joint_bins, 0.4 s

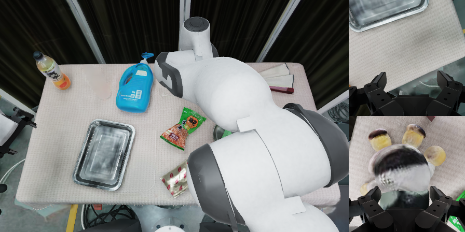R joints 30 39 -15 -100 12 137 28, 638 -61 49, 0 -2 -100, -89 -45 1, 83. L joints 21 -13 11 -152 4 139 98, 349 465 169, 0 0 -100, -92 40 0, 85. Camera 181 -10 849, 36 1 -93, 4 -100 1

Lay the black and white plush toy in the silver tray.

126 127 130 128 127 129 129 54 128 128 128 128 127 128 128 255
